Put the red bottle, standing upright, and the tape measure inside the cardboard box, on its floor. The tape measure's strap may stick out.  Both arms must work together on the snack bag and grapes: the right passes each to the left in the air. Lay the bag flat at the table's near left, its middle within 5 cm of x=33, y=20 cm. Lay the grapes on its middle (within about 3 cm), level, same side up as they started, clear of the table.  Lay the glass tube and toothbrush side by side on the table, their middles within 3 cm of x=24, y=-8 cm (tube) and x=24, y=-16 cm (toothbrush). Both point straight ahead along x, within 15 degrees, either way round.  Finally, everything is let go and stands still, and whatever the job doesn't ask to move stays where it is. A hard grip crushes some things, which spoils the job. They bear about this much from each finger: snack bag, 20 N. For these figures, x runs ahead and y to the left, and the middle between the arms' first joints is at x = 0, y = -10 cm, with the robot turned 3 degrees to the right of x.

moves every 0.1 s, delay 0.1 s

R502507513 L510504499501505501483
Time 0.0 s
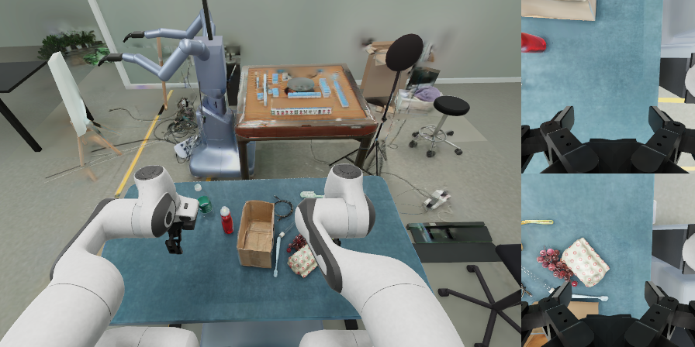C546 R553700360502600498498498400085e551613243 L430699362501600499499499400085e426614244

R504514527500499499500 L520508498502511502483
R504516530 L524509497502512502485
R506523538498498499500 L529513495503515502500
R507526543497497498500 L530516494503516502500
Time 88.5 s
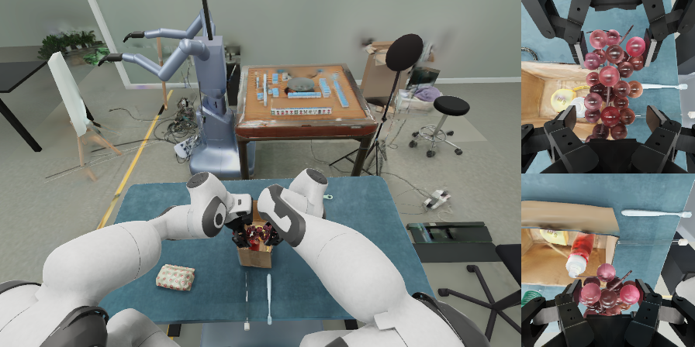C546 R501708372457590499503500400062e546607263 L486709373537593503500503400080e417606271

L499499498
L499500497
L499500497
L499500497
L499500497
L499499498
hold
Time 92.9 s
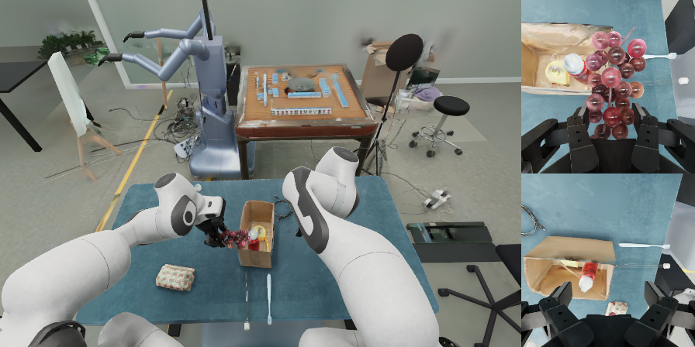C546 R527691372470595501503502400085e545610253 L462709370537593499495501400047e411609262

R537501494498500492500 L456504494500504502490
R537501494498499491500 L454504493501505502490
R541501494498499491500 L450505493501505503490
R534500494498499493500 L458504494500504502490
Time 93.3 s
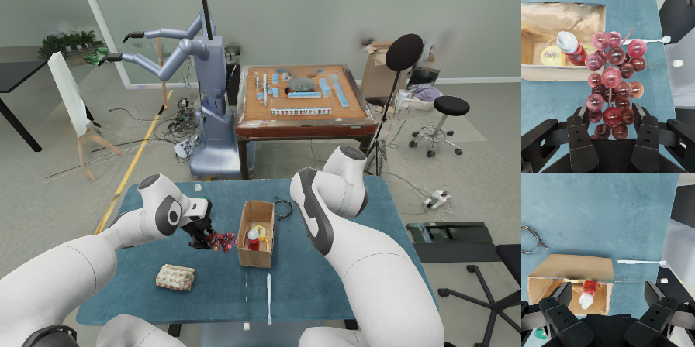C546 R536691371476597501502501400085e545610252 L451710369537593498492500400047e410610259

R524500495498499495500 L457506493500504502490
R514500496498499497500 L455508493500505502490
R509500496498499497500 L450510493500505502490
R507500496498499498500 L458509494500504502490
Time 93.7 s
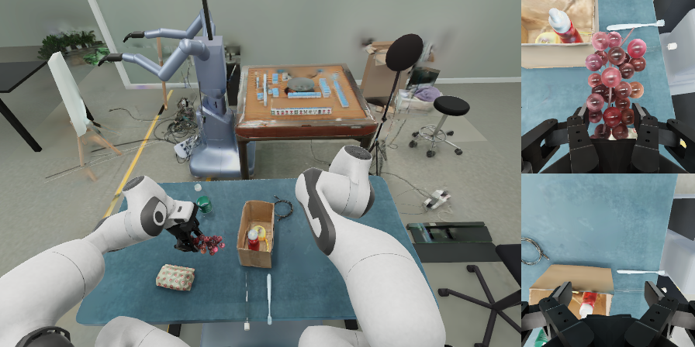C546 R542691371481598501502501400085e545610252 L438711367536593496489500401047e409611257

R507500496 L457512494500503502490
R507499497 L457516494500504503490
R506499498 L452520494500504503490
R505499499 L460518494499504503490
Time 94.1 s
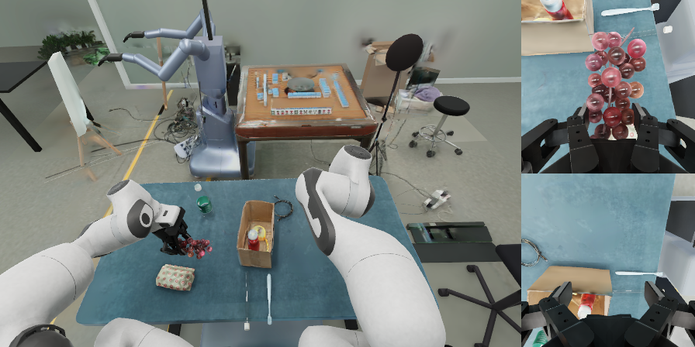C546 R543691371482598500502500400085e545610252 L427714365536593496486501401047e408611256

R503500500 L461525495499503503490
L461532496498503503490
L458539497498503503490
L463536500498502504490
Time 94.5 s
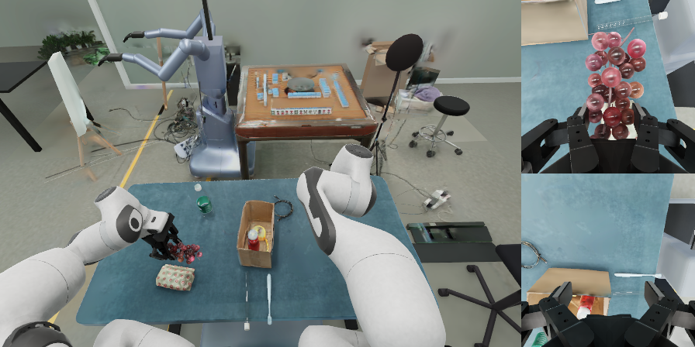C546 R544691370482598499503500400085e544610252 L418718362537593496485502401047e408611256

L465541500498502505490
L467545501498502505490
L466551500498502505490
L471544500498502504490
